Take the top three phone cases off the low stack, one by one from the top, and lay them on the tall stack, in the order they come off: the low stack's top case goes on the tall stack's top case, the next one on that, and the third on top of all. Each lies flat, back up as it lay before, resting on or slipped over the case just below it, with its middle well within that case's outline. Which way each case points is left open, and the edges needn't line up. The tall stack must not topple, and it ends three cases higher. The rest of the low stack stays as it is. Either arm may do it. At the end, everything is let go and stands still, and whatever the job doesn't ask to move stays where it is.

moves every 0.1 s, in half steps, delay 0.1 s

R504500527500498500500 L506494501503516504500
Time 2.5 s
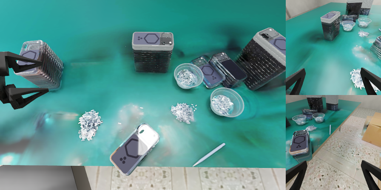C564 R477583207581538544548499412099e376580142 L427583308583537541543502410099e315580266

R509506554499494502500 L517484502504532506500
R514506579499488502500 L511482519508532506500
R515510586498486504500 L513480518507528504500
R512516573497486505500 L512492508504524504500
R508520576497486505500 L510498507504524506500
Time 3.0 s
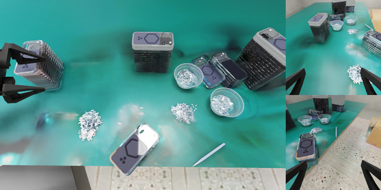C564 R480583219578538549553499415099e383581148 L429580308589540521521506402099e313576279

R510522577497486505500 L513496505504528506500
R510522581497484505500 L512496506505526507500
R513524581497484505500 L512496508505526507500
R512528578497486505500 L512498504504528506500
R509530579496486507500 L512498508505526507500
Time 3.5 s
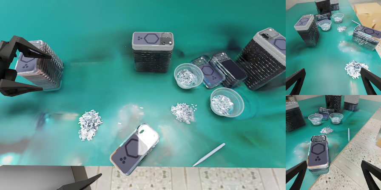C564 R483586236571541557563499422099e393580156 L431579308590544501497508400099e313570293

R506536577496486507500 L512498511505526507500
R509538567497488505500e545486530 L512498508504528506500
R505540556496490504500e542486524 L510500512504522506500
R501530534496492504500 L506502510504512504500
R501530521 L510502503502518505500
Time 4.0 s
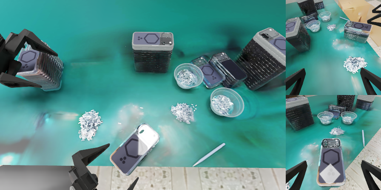C564 R486592252564544563570500429099e402577164 L433578310586548484475511404099e317563305

R501530521 L510500498504528506500
R499534520 L512496515504522504500
R495528518 L511496519504522506500
R495524513 L508504506503526508500
R495522509 L512500513504524506500
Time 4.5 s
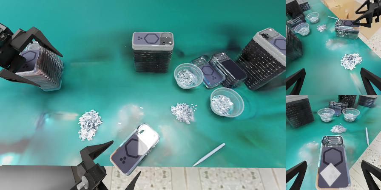C564 R486597254564544563570500429099e404577166 L435578309578552466454512412099e323557313

R496514507e513496496 L512500515504520506500
R496508507e514494494 L514502516503520508500
R498502508 L514502512502520505500
R505504498 L512502515503512504500
R503504499 L503504513
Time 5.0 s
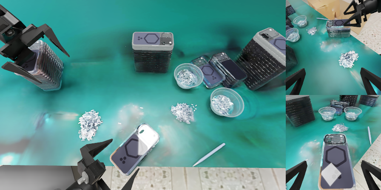C564 R486599256563544563571500429099e405576166 L438577310569555453438512423099e333550320

R502506501 L499504506
hold
hold
hold
hold
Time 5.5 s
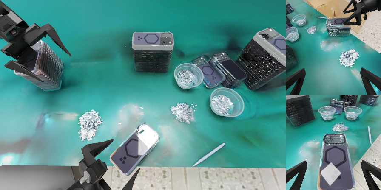C564 R486600256563545563571500429099e406576166 L438578311568556452437512423099e334549321

hold
hold
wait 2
R501506498
R502512496500498500500
R502520496
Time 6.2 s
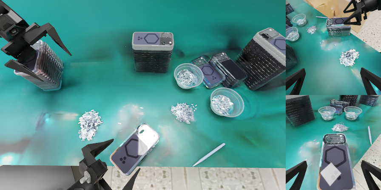C564 R486600256563545563571500429099e406576165 L439578311568556453437512424099e334548321

R503522495
R501520498
R500518500
R500514500
R500510500
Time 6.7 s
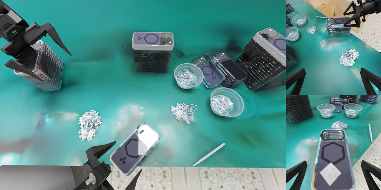C564 R487604255563545563571500430099e407576165 L438578311568556453437512424099e334548321

R497506501500500500495
R499502502500500500495
R499500502500498500490e506498496
R497500501500498500490
R500498500499500497490
